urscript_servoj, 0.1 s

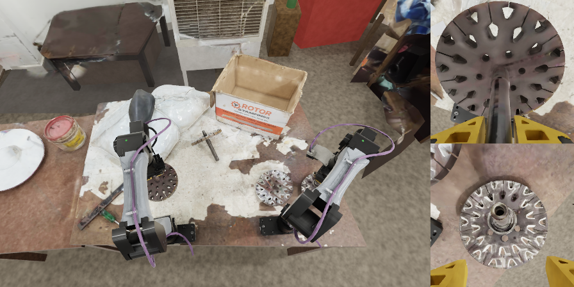R joints -48 70 69 -83 -3 -90, 140 -374 192, 11 -4 -99, 66 -74 10, 56. L joints 7 71 74 -91 -2 -13, 181 257 212, 4 4 -100, 34 -94 -2, 17. Camera -146 46 976, 49 -3 -87, -8 -100 -2
servoj([-0.8390, 1.2191, 1.1997, -1.4441, -0.0577, -1.5717]) # right
rq_move(102) # right
servoj([0.1239, 1.2338, 1.2923, -1.5901, -0.0277, -0.2237]) # left
rq_move(209) # left

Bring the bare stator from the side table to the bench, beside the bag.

rq_move(103) # right
servoj([-0.0758, 1.3388, 1.2733, -1.6390, -0.1058, -0.5032]) # left
rq_move(255) # left
